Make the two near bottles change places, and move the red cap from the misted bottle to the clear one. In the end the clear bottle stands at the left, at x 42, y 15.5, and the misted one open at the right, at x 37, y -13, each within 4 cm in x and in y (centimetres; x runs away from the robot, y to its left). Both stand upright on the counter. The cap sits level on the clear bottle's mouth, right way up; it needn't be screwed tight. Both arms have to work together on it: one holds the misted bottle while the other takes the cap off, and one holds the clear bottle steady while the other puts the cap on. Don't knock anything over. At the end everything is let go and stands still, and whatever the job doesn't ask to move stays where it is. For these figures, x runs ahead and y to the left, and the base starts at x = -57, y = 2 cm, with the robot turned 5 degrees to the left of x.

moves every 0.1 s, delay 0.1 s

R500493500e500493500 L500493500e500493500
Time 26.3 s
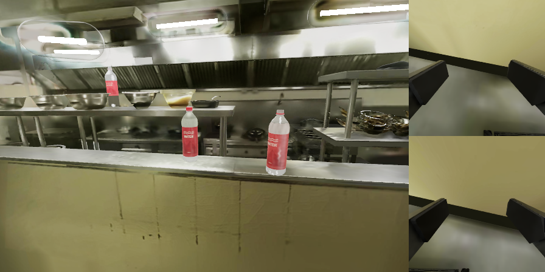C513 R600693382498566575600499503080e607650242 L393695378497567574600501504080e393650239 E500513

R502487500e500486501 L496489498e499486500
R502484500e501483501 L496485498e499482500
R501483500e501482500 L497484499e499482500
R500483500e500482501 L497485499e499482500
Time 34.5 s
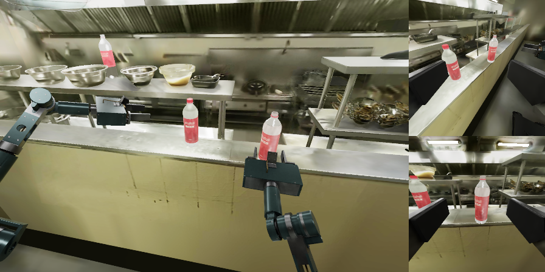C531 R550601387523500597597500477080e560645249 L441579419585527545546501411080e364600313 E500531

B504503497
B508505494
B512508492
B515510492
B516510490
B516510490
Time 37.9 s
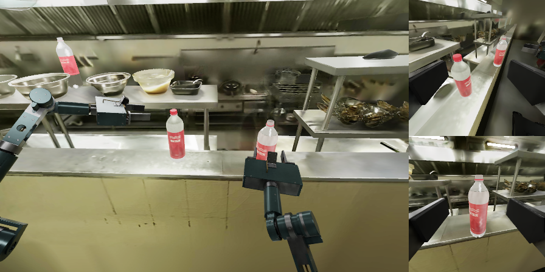C531 R551592388525500597597500475080e559637249 L443570422586527543545501411080e364591316 E500531

B515511489
B515510489
B515510490
B516510490
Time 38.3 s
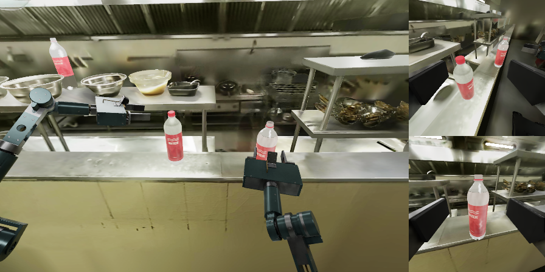C531 R552597382524500597597500476080e562641244 L444575415586527544546501411080e367596308 E500531

B516511490
B516511490
B516511489
B515511489
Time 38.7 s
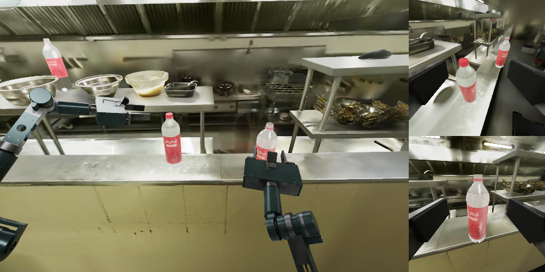C531 R554598385524500597597500476080e563642246 L445575417586527544545501411080e368597312 E500531

B515511489
B515510490
B516510490
B516510490
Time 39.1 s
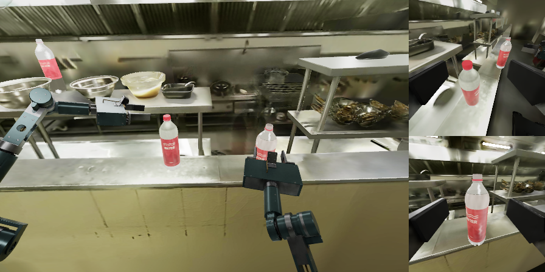C531 R554597384524500597597500476080e563642245 L446575417586527544545501411080e368596311 E500531

B516511490
B515511489
B511508492
B507505495
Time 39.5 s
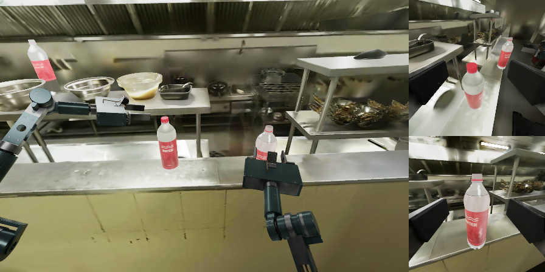C531 R555599390524500597597500476080e564643251 L447576423586527544545501411080e369598317 E500531

hold
hold
hold
hold
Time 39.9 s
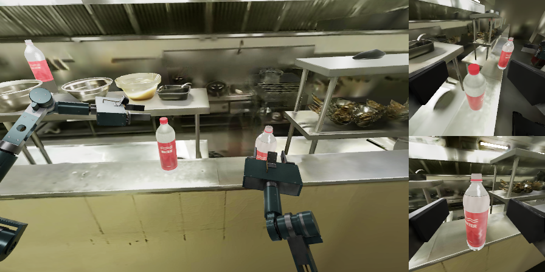C531 R555597388523500597597500477080e566641250 L446574420586527544546501411080e369595313 E500531

hold
R501499506
R502498511
R505496521e522502531
R507495529e529502543
R508493534
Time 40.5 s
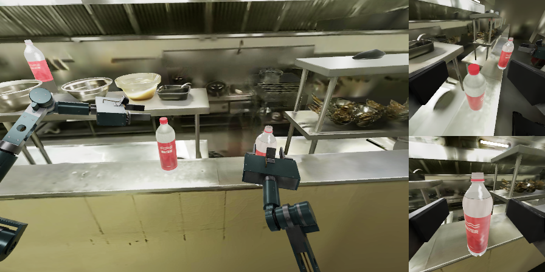C531 R556596394523501597597500477080e570641258 L446574420586527545546501411080e369595313 E500531

R508496535
R509500532e521494534
R508502530e525494532
R506506521
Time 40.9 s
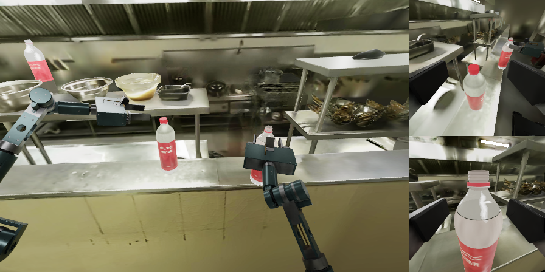C531 R559596409523501597597500477080e576639271 L446574420586527545546501411080e369595313 E500531

R504513512
R502516506
R501518503e514502500
R500514501e515502502
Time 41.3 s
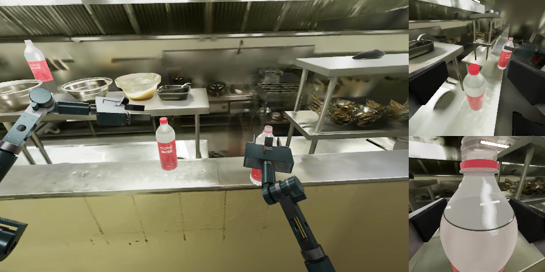C531 R560601414523500597597500477080e580638275 L446574420586527545546501411080e369595313 E500531

R500508501
R500503500501500499482
R500500500501500499482
R500500500500500500485
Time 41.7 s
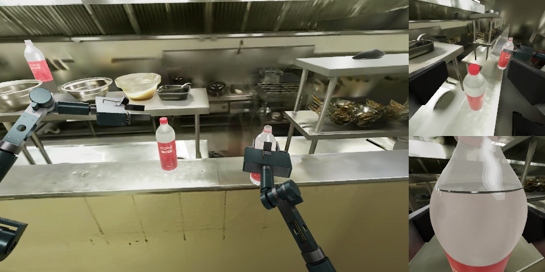C531 R560605414523500597597500477079e583639275 L446574420586527545546501411080e369595313 E500531

R500500500500500500485
R500500500500500500485
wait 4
R500496500
R500492500
R504486505499498500490
R507482510499496500490e519495516
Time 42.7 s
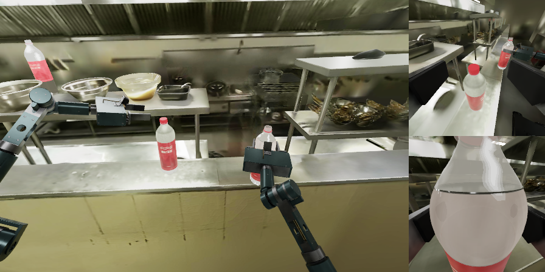C531 R560605415522501598598500478078e585639277 L446574420586527545546501411080e369595313 E500531

R514484518501495500490e528493520
R519488525501493499490
R519496522500496499490
R517500518
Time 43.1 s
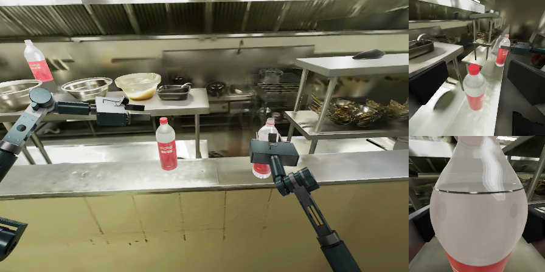C531 R565601423514502599599500486078e595636284 L446574420586527544546501411080e369595313 E500531

R509506511
R504509505
R502510502
R501511500
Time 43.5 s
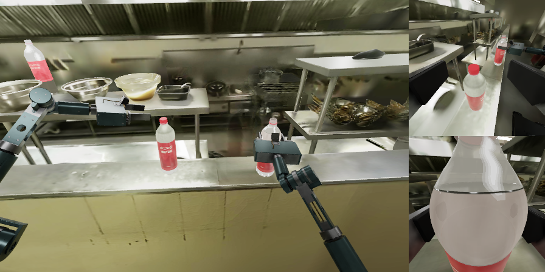C531 R569604427513502599599499487078e597636285 L446574420586527545546501411080e369595313 E500531

R500507500
R500505500
R500502500
hold
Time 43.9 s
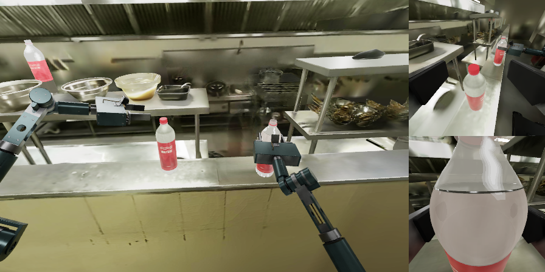C531 R569605427513500599599500487078e597636284 L446574420586527545546501411080e369595313 E500531

hold
hold
R500500500500499500514
hold
hold
